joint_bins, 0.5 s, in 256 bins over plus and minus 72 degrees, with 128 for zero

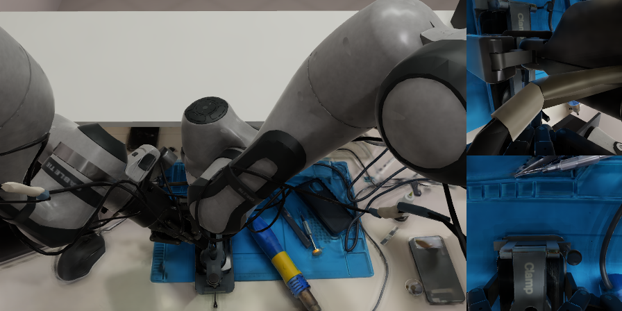R joints 17 30 21 -126 -22 152 54, 421 43 11, 0 0 -100, 2 -100 0, 78. L joints -27 8 11 -150 -72 129 47, 337 58 93, -18 -70 -69, 3 -71 71, 0. Camera -62 1 838, 64 0 -77, 0 -100 0

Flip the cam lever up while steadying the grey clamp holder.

128 128 128 128 128 128 128 255 130 122 130 124 133 127 125 0
